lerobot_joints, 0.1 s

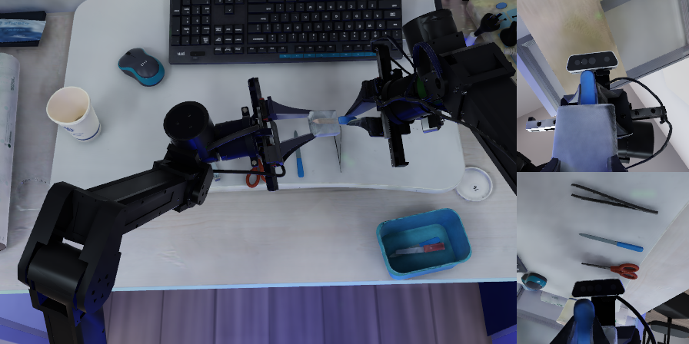R joints 16 107 98 -53 -30 103, 413 -87 127, 19 59 -78, -95 -8 -29, 11. L joints -22 116 64 60 59 -163, 399 -28 141, 13 -99 7, 93 14 33, 29. Camera 2 1 864, 41 7 -91, -1 -100 -8
{"right_j1.pos": 16.4, "right_j2.pos": 107.2, "right_j3.pos": 98.0, "right_j4.pos": -53.3, "right_j5.pos": -30.3, "right_j6.pos": 103.0, "right_grip.pos": 13, "left_j1.pos": -22.3, "left_j2.pos": 116.4, "left_j3.pos": 64.1, "left_j4.pos": 59.7, "left_j5.pos": 59.2, "left_j6.pos": -162.9, "left_grip.pos": 33}

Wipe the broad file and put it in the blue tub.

{"right_j1.pos": 16.4, "right_j2.pos": 107.2, "right_j3.pos": 98.0, "right_j4.pos": -53.3, "right_j5.pos": -30.3, "right_j6.pos": 103.0, "right_grip.pos": 0, "left_j1.pos": -22.5, "left_j2.pos": 115.9, "left_j3.pos": 64.0, "left_j4.pos": 59.6, "left_j5.pos": 58.8, "left_j6.pos": -163.5, "left_grip.pos": 0}
